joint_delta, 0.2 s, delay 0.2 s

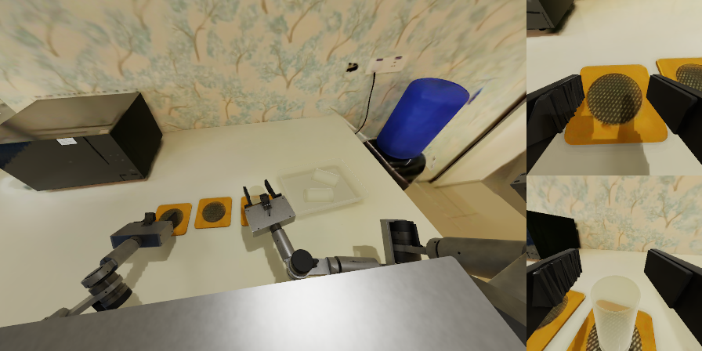R joints 123 -101 -145 -84 -63 67 86, 482 -31 162, 97 25 1, 25 -97 0, 72. L joints 101 92 -58 -108 43 53 -62, 467 334 65, 80 -6 -60, -8 -100 -1, 72. Base. Head -8 49. Camera 85 -9 683, 65 -8 -75, -13 -99 -1

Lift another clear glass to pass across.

R500499516498511513495500 B500500500 E500500
